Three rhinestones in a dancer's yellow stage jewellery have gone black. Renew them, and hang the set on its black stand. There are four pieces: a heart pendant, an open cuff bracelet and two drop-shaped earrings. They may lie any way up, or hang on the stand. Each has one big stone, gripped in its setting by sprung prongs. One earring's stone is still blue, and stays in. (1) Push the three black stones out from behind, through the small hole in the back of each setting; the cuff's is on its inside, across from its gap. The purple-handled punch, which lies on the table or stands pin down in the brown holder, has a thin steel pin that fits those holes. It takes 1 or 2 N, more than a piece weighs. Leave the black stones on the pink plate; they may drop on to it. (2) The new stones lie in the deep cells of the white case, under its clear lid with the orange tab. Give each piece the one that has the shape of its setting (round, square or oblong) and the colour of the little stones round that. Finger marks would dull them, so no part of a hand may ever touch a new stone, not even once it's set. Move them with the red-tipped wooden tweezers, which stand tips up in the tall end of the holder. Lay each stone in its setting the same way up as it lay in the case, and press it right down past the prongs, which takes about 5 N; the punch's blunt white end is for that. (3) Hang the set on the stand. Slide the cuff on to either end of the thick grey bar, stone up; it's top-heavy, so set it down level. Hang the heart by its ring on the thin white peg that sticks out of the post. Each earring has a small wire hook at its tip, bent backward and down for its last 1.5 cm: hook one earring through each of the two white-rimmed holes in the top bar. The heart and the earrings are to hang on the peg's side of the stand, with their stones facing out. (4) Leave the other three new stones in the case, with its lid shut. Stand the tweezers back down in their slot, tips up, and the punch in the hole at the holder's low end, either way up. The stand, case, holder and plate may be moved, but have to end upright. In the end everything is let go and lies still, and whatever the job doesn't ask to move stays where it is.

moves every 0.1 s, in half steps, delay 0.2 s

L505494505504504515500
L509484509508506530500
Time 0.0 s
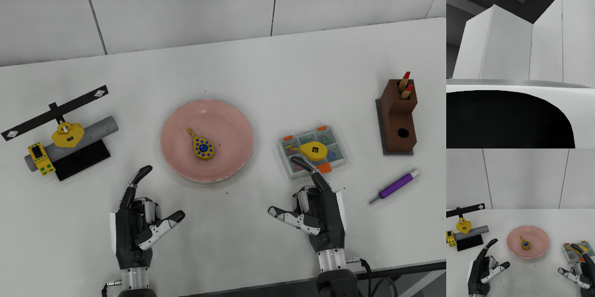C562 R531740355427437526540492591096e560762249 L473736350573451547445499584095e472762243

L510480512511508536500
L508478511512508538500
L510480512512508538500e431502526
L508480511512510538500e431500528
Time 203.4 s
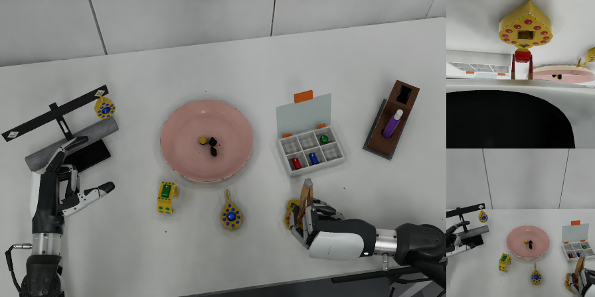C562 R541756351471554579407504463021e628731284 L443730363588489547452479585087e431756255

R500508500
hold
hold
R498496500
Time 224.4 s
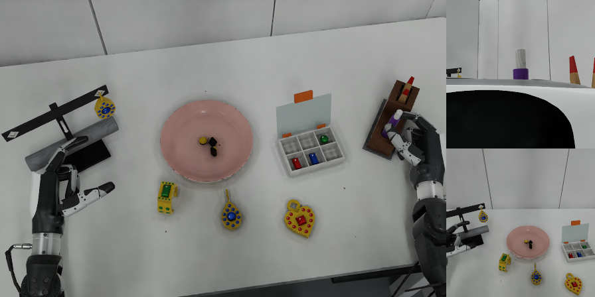C562 R589746394429453552558502581014e608750281 L443730363588489547452479585088e431756255

R497442495503500494490
R491450494507500491490
R475466490515500482490
R464480484518502475490
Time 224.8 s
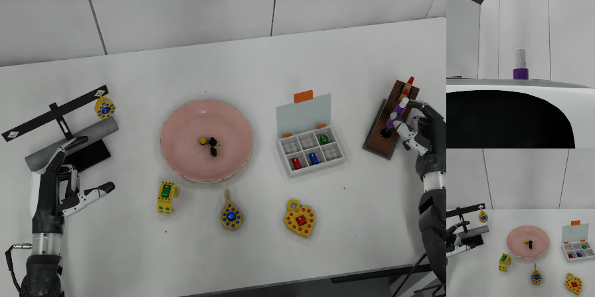C562 R588734393428453550558498581014e610748281 L443730363588489547452479585088e431756255

R454490481520500473490
R449494478522500473490
R449500478522500473490
R449500478522500475490
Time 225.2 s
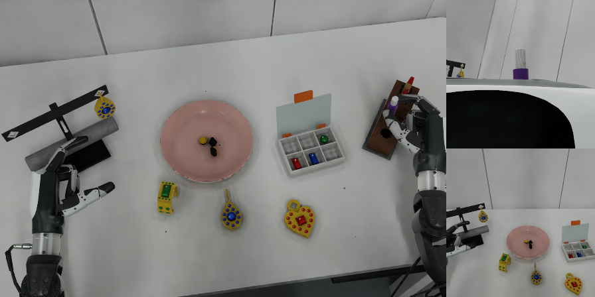C562 R581729390420461545557473578014e609749281 L443730363588489547452479585088e431756255

R449500478522500475490
R451502478522500473490
R450502480522498473490
R450502480522500473490
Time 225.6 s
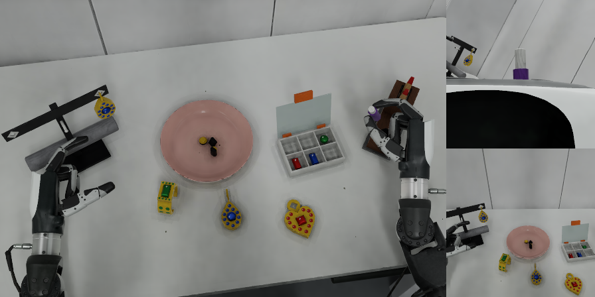C562 R570728386413470539549448570014e606751281 L443730363588489547452479585088e431756255

R449502480522500473490
R447498479524498475490
R446496481524498475490
R446498481524498475490
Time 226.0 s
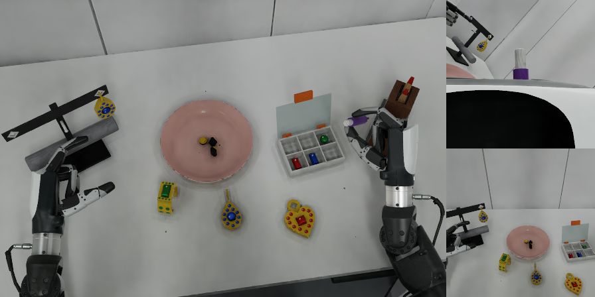C562 R560727381408483534536428559014e603752281 L443730363588489547452479585088e431756255

R444498481524496475490
R444498481524496475490e508488526
R444496481526496476490e513484530
R442500483527496472490
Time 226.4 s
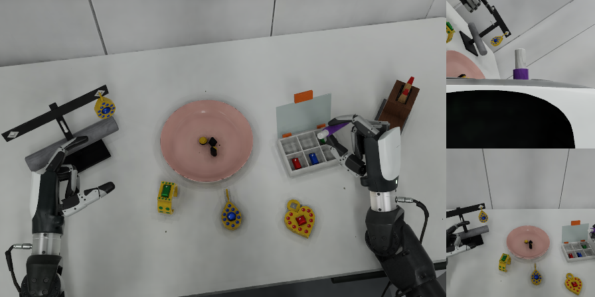C562 R549726377405493531521413545014e601753284 L443730363588489547452479585088e431756255

R446502485527498472490
R446500485526498474490
R446500485526496476490e504482537
R444500485526496476490e504480541
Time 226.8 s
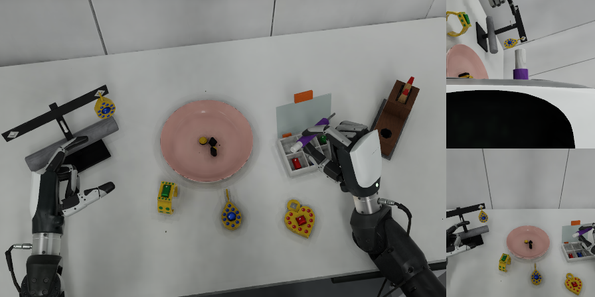C562 R537726372404507527500403526014e601750290 L443730363588489547452479585088e431756255

R440504484529496472490
R443502487528498476490
R445502489528498478490
R441502489530496478490
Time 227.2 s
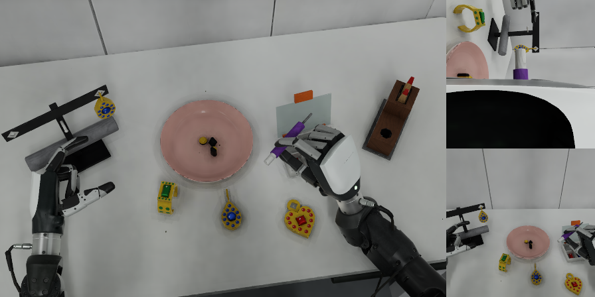C562 R525727368405519527483402506014e600748296 L443730363588489547452479585088e431756255

R443502489530496478490e486484538
R443502491530496478490e486484538
R443504489530496476490
R445504491530498478490
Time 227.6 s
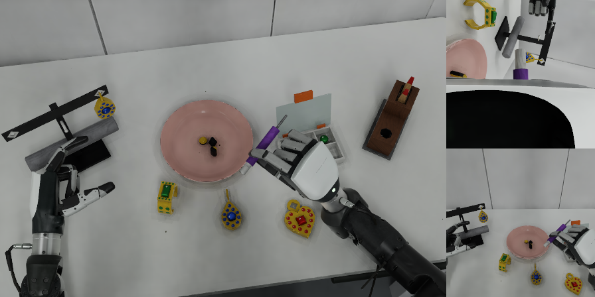C562 R513728365408528528467407485014e597746302 L443730363588489547452479585088e431756255

R447506492532498479490
R447506492532496479490
R446506494531496481490
R448504496531498481490
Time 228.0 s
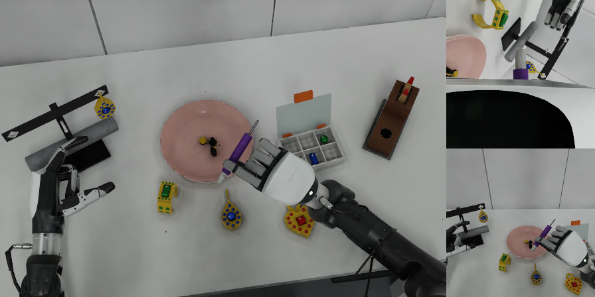C562 R502731362413537533453419464014e593744309 L443730363588489547452479585088e431756255

R448506496532498479490
R450508498532498479490
R451508500532498479490
R453508501531500481490
